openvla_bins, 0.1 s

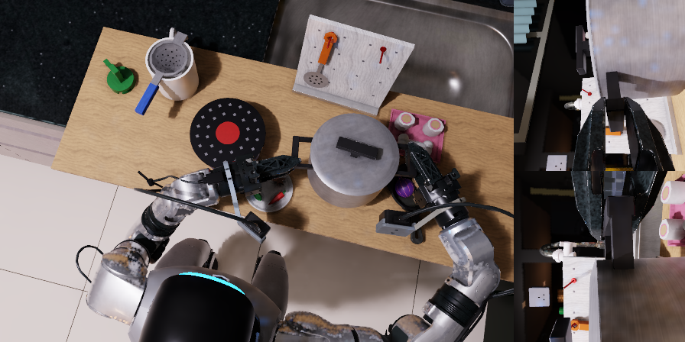R 255 -35 731, -41 -86 31, 3 32 95, 14. L 61 -13 731, 97 -25 7, 0 25 97, 15. Camera 848, 0 -25 -97

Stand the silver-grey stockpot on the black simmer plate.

117 123 126 127 128 125 0 118 124 125 127 127 126 0
